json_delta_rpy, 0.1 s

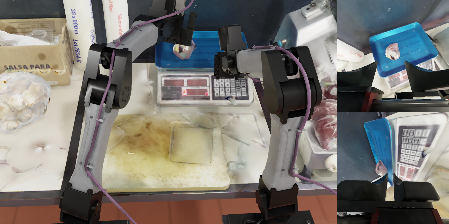R 491 -163 151, 77 -16 -62, -62 8 -78, 15. L 584 -35 208, 82 -36 -45, -41 -91 0, 87. Camera -529 59 889, 74 -5 -67, -6 -100 0

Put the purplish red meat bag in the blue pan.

{"right": {"position": {"x": -2.0, "y": -0.3, "z": 6.6}, "rotation": {"roll": 0.1, "pitch": -0.3, "yaw": 0.1}}, "left": {"position": {"x": -1.8, "y": 0.9, "z": 5.8}, "rotation": {"roll": -0.1, "pitch": -0.3, "yaw": 0.0}}}
